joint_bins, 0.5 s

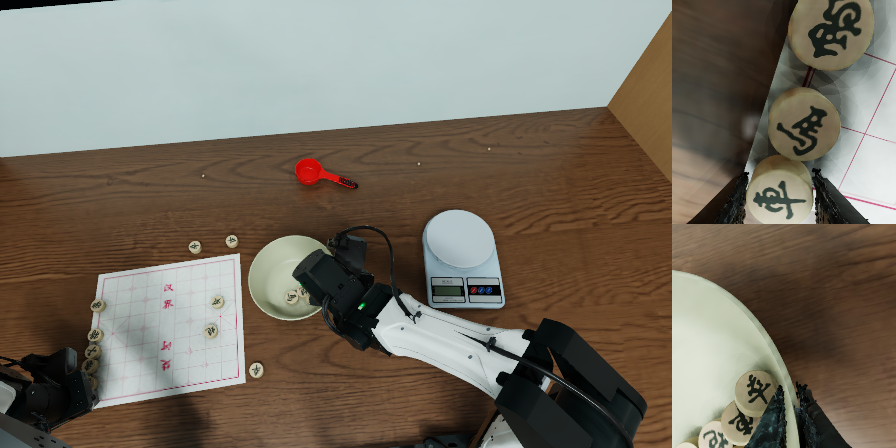R joints 46 92 50 -12 24 50, 322 -28 100, 66 8 -74, -14 -96 -24, 8. L joints 55 93 44 -37 7 35, 159 451 20, 13 1 -99, 35 -94 4, 25. Camera 23 -15 813, 50 -3 -87, -10 -99 -2

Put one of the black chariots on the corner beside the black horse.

128 128 128 128 128 128 0 128 121 128 127 128 128 100
